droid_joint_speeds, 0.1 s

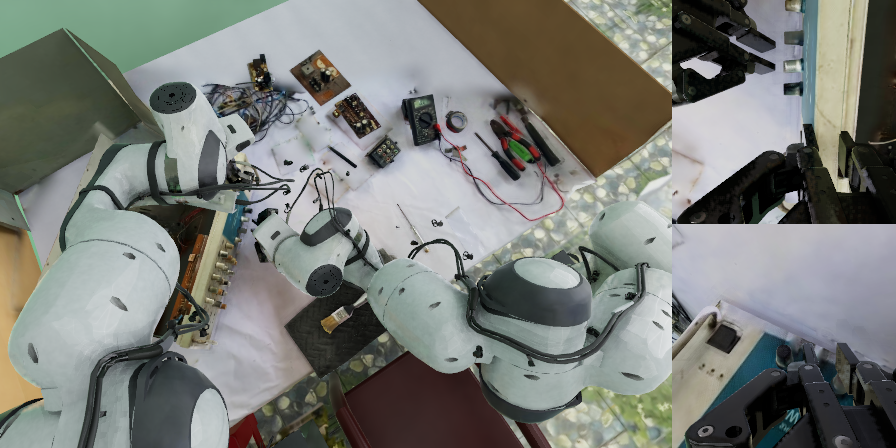R joints 91 60 -51 -108 -31 187 43, 526 143 43, 71 17 -69, -64 59 -50, 21. L joints -4 27 -20 -104 12 129 12, 600 146 140, 0 1 -100, 68 73 0, 18. Camera 177 127 972, 26 -16 -95, -53 -85 0

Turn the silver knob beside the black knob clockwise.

[-0.15, -0.05, 0.01, 0.06, -0.35, 0.03, 0.22, 0.76, 0.00, 0.00, 0.00, 0.00, 0.00, 0.00, 0.00, 0.99]
